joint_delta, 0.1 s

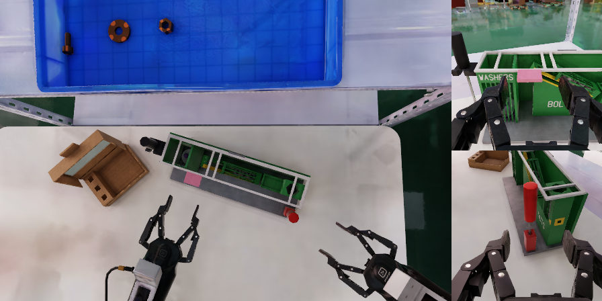R joints 62 -42 -134 41 -128 75 108, 357 -153 163, 46 80 -40, 87 -50 0, 59. L joints -15 55 63 -66 116 -58 -66, 416 174 180, 95 -26 -17, -26 -97 0, 59. Camera 470 4 870, 10 11 -99, 5 -99 -11

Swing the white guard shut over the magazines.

R500500500500500500500499 L542466490436489495528501
